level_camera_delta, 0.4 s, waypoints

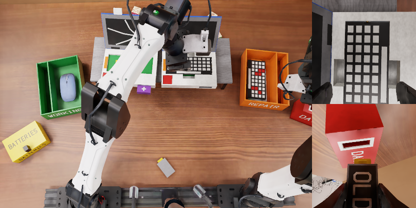R 489 745 257, 60 79 -11, 39 -17 90, 33. L 85 743 392, 46 89 3, -2 5 -100, 71. Camera 902, -2 95 31, 100 2 0

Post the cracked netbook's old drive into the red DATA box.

R500522500497501503467 L500500500501499501501
